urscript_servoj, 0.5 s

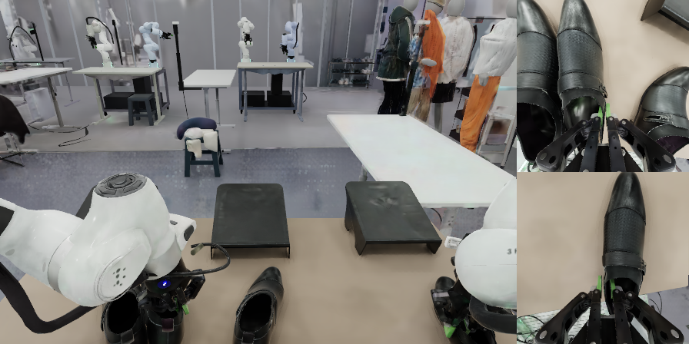R joints -1 -37 5 -172 7 141 14, 321 -390 65, 11 3 -99, -26 -96 -6, 18. L joints -9 -16 -28 -155 -9 155 -49, 378 151 66, 22 -10 -97, 35 -92 18, 8. Camera -93 -1 600, 91 -1 -42, -1 -100 0
servoj([-0.0206, -0.6395, 0.0822, -2.9960, 0.1283, 2.4526, 0.2523]) # right
rq_move(202) # right
servoj([-0.1599, -0.2712, -0.4821, -2.7122, -0.1630, 2.7073, -0.8572]) # left
rq_move(232) # left

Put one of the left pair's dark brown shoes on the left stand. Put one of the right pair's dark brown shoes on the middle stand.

servoj([-0.0148, -0.6612, 0.0952, -2.9739, 0.1317, 2.4143, 0.2692]) # right
rq_move(255) # right
servoj([-0.3063, -0.3038, -0.3358, -2.7652, -0.3945, 2.8265, -0.6373]) # left
rq_move(255) # left
